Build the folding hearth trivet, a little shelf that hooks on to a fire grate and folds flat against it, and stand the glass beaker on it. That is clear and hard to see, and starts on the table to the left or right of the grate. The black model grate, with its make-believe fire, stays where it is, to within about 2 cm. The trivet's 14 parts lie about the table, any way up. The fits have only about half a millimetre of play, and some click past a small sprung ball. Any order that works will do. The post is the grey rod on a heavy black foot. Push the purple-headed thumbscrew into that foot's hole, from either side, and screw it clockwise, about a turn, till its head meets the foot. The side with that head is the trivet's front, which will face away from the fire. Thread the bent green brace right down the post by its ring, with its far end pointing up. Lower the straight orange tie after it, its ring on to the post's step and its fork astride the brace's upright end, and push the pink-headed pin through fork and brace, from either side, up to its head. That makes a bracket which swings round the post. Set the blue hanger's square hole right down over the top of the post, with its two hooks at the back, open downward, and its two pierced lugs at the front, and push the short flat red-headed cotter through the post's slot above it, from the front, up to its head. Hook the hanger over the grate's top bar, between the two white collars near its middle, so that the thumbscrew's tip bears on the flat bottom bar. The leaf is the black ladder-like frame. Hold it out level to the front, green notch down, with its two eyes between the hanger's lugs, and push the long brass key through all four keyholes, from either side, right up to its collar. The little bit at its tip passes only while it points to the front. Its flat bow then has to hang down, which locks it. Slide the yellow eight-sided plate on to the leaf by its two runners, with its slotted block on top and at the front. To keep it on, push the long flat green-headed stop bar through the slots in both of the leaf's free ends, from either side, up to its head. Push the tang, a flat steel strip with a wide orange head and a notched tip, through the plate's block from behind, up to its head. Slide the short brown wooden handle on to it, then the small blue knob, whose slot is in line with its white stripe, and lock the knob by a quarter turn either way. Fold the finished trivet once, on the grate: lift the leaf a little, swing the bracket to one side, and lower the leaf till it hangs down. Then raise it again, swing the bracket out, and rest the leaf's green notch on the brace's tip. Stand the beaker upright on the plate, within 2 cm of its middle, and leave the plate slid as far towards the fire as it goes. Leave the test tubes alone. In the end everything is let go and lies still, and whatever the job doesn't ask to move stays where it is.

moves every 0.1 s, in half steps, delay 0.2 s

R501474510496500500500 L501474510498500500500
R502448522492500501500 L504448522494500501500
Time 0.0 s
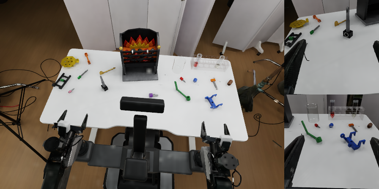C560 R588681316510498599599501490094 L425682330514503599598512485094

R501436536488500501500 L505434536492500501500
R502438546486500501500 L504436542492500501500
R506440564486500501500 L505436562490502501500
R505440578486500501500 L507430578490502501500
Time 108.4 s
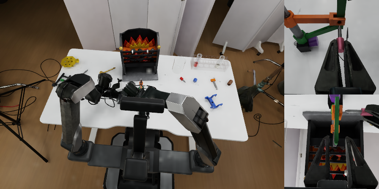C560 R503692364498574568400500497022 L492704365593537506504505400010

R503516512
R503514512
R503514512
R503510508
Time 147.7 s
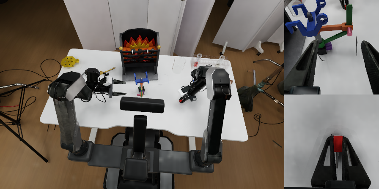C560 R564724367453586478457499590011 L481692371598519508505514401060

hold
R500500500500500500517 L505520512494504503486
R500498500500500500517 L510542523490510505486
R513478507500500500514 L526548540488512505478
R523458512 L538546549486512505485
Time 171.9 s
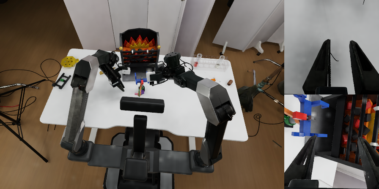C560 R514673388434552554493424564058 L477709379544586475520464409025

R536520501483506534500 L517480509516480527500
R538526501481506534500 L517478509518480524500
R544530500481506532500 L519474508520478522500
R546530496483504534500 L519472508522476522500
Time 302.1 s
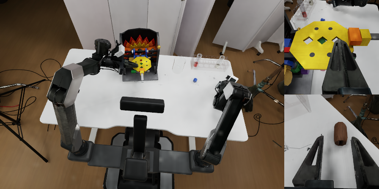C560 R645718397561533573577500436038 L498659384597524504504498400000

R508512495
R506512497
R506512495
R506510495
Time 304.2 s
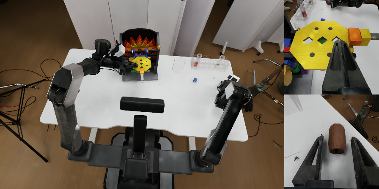C560 R650723402560535572577500436038 L498659384597524504504498400000

R500498502500500500462
R500498502500500500476
R500498502500500500479
R500498500500498500479
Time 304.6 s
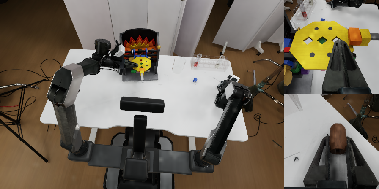C560 R650723402560535572577500436022 L498659384597524504504498400000

R500498500500500500479
hold
hold
hold
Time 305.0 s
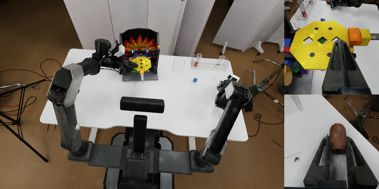C560 R650723402560535572577500436022 L498659384597524504504498400000

hold
R481480494503498506490
R463458489503496510490
R442454481505492514490
R430456480510490517490
R427468474508490519490
R450480482503494512490
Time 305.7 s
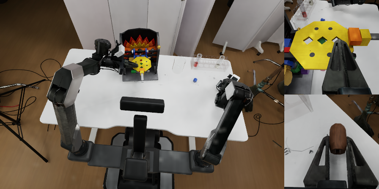C560 R642717399554538575578510439022 L498659384597524504504498400000

R450476484505494512490
R440476479508492517490
R427472474506490518490
R450476482505492512490
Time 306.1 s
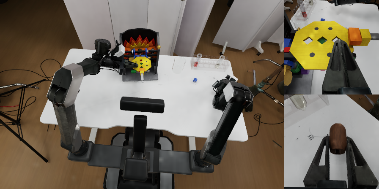C560 R631713395546541578579521442022 L498659384597524504504498400000

R448476483505492512490
R440474477506494518490
R427470474508490519490
R448474485507492511490
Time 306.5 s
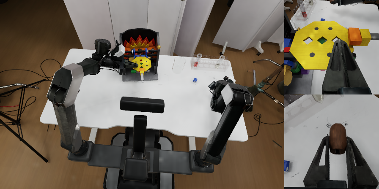C560 R621709391539543581578532446022 L498659384597524504504498400000

R450480482505492512490
R440476479505492516490
R427470474508490519490
R448474483507492511490
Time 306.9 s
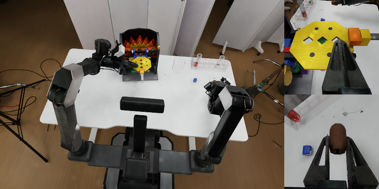C560 R610705388530544585576542451022 L498659384597524504504498400000

R450478480505492512490
R442476477506494518490
R427468472508492519490
R450476482507494511490
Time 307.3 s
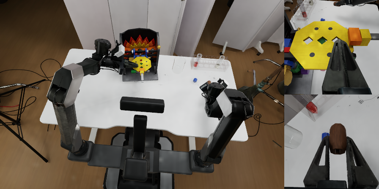C560 R599700384522543588573553456022 L498659384597524504504498400000

R450478480505492510490
R442476477505492516490
R427470472508490519490
R450476482507492511490
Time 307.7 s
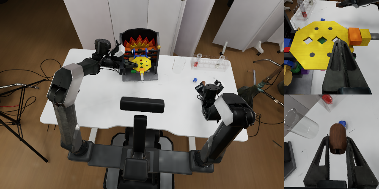C560 R587695379513541590568563462022 L498659384597524504504498400000

R450478480505492512490
R442476477506494518490
R427468472510490519490
R448478481507492511490
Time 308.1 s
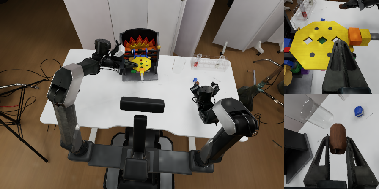C560 R578691376506539592562570466022 L498659384597524504504498400000

R450480480505492512490
R442474479507492515490
R428464476510488519490
R446474483507490513490
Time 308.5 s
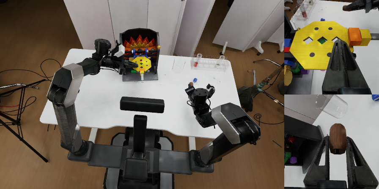C560 R568687372499535594556578471022 L498659384597524504504498400000

R446474483507492513490
R438472479508494517490
R425466474510488519490
R446474481507490513490
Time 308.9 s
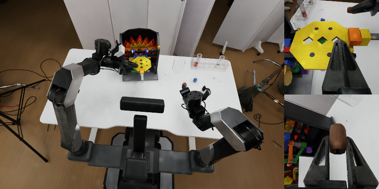C560 R557683368491531595548584477022 L498659384597524504504498400000

R448476483507492513490
R438472479508492517490
R425468474508490521490
R446476483507492515490
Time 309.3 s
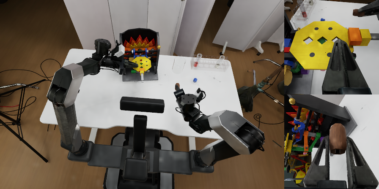C560 R545678364483525595539591483022 L498659384597524504504498400000

R446478483507492513490
R440474477508492517490
R425470473508488519490
R446478481505492514490
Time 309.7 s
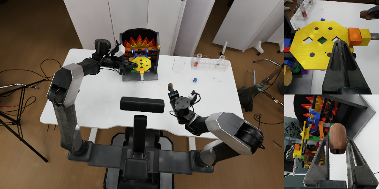C560 R534673360476518596528595489022 L498659384597524504504498400000

R446480481505492514490
R438476477506492518490
R425472473508490519490
R448478481505492514490
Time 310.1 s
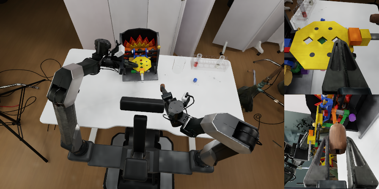C560 R525669356471512595520598493022 L498659384597524504504498400000

R450482482505492514490
R450480482505494516490
R448482481505492514490
R458484484505494512490
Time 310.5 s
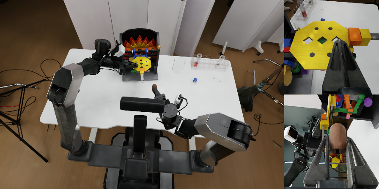C560 R515665353467506594510599498022 L498659384597524504504498400000

R467486487503496510490
R475490490501496506490
R480492498503496506490
R482492506503498506490
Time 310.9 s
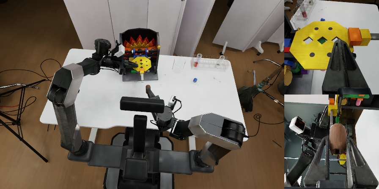C560 R509662351464502593504600500022 L498659384597524504504498400000

R483494508
R485494507502498504490
R485494507503496506490
R485496507
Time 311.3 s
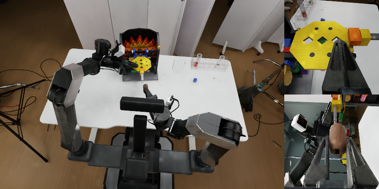C560 R506661351462499593501600501022 L498659384597524504504498400000

R491494507
R496496504
hold
hold
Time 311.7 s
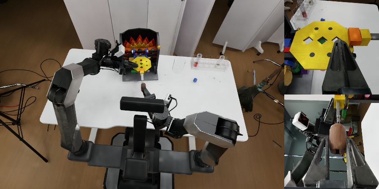C560 R505660352462498592500600502022 L498659384597524504504498400000

hold
L514504499504498500500
L524506498510498499500
L528508494510500499500
L518506494
L514504497
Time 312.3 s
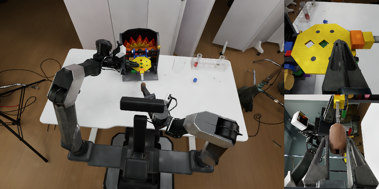C560 R505660352462498592500600502022 L501659384597523506505504400000

L516504501
L520506500500500500500
L520506500
L518504500502500500500
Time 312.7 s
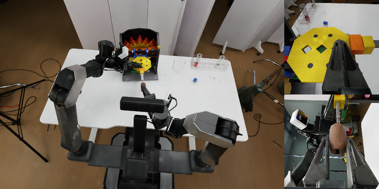C560 R505660352462498592500600502022 L504660384597523506506504400000

L516502499
L510502499
L506500499
hold
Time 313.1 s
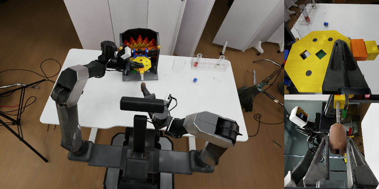C560 R505660352462498592500600502022 L506660384597523507506505400000

hold
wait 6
R499502506
R497504510502496500490
R497504512
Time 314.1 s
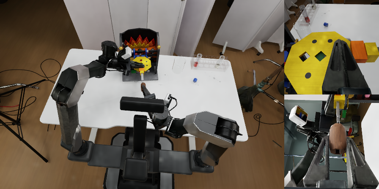C560 R504660353461498592499600502022 L506660384597523507506505400000

R501504510
R501502510
R501502512
R499502516
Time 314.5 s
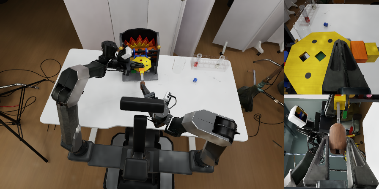C560 R504660355460497592499600503022 L506660384597523507506505400000

R499502516
R501502512
R501500510
R499502512
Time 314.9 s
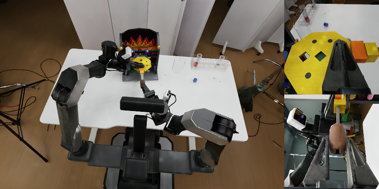C560 R504660358460497592499600503022 L506660384597523507506505400000

R499502510
R501502506
hold
hold
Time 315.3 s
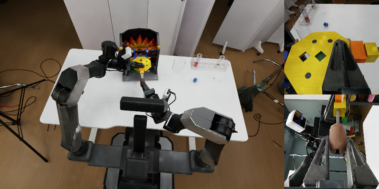C560 R504660359460497592499600503022 L506660384597523507506505400000

hold
R499500512
R498500524498502500490
R499500530
R498500526498502500490
R500500520
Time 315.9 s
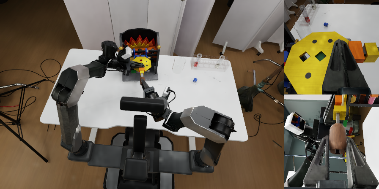C560 R503660363461498592500600502022 L506660384597523507506505400000

R499500516498502500490
R499500516
R499500514
R501500514
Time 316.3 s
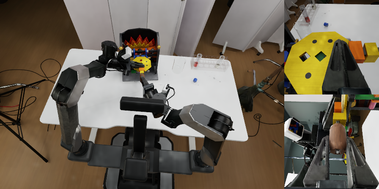C560 R503660366461499592500600501022 L506660384597523507506505400000

R501500512
R501500508
R500500504
hold
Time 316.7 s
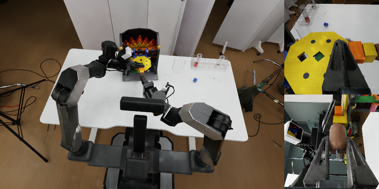C560 R503660368461499592500600501022 L506660384597523507506505400000

hold
R500500502500500500518
R500502500500500500518
R512500475500500500514
R521498446
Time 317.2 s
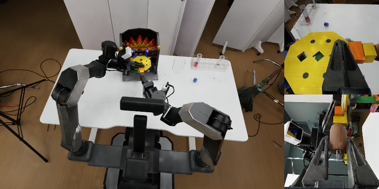C560 R503660368461499592500600501037 L506660384597523507506505400000

R542498470501504490500
R557494507504508482500
R546500522503508484500
R546504526502508482500
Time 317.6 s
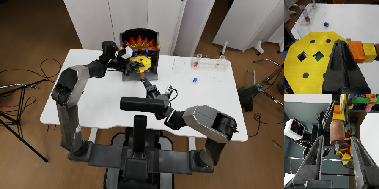C560 R511660366465501594508600502038 L506660384597523507506505400000

R555504533504510478500
R561504537502512480500
R561506537502512478500
R563508537502514474500
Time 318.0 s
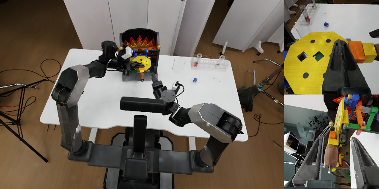C560 R520661372471503596522597504038 L506660384597523507506505400000

R559510531500512478500
R559512529498512478500
R563516533498512474500
R555516527498510478500
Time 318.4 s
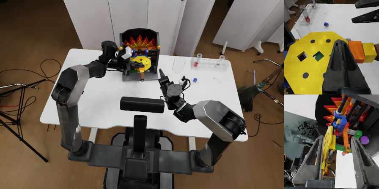C560 R531663379480507598539592501038 L506660384597523507506505400000

R557520527498512478500
R561526529496512474500
R552524523496510478500
R552528523494512476500
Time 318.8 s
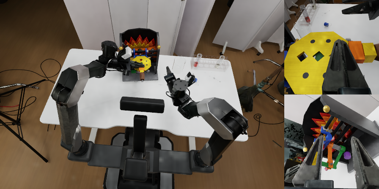C560 R542665385489510599553585498038 L506660384597523507506505400000

R558534525494512472500
R550528522494510478500
R550534522492510479500
R554538523492510475500
